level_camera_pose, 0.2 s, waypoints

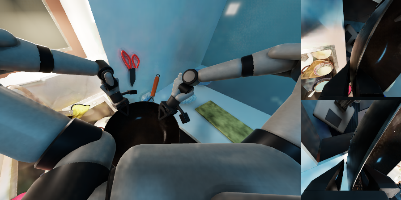R 65 417 274, -43 87 -24, -70 -49 -51, 39. L -132 414 297, 36 88 -30, 60 -47 -65, 7. Base. Camera 591, 0 72 70, 100 0 0
R516604319457587476430451449039 L467603324536588470560453435007 B500500500

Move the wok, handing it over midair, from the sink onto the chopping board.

R517605319458588476429452449000 L467603324536588469561453436000
